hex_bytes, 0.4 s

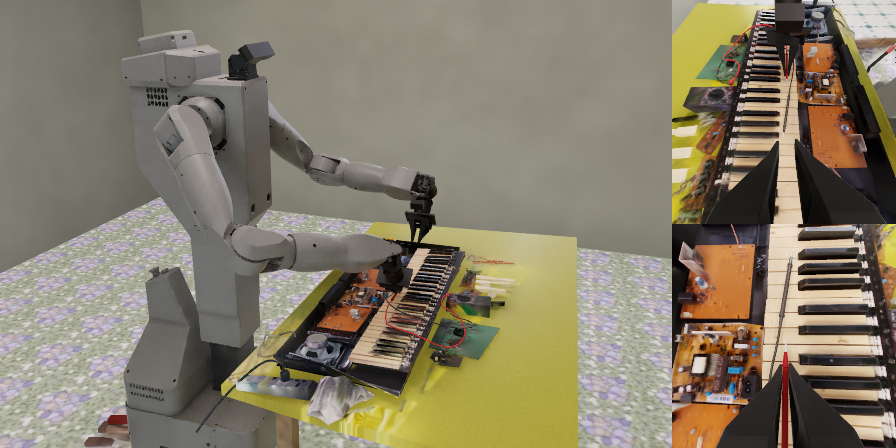R 195 862 1756, 20 81 55, 94 -1 -34, 7. L 270 770 1951, -25 67 -70, -94 0 34, 18. Camera 927, 0 34 94, 100 0 0

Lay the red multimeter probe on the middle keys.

7B9806869802807800F99800800800800800800CBE
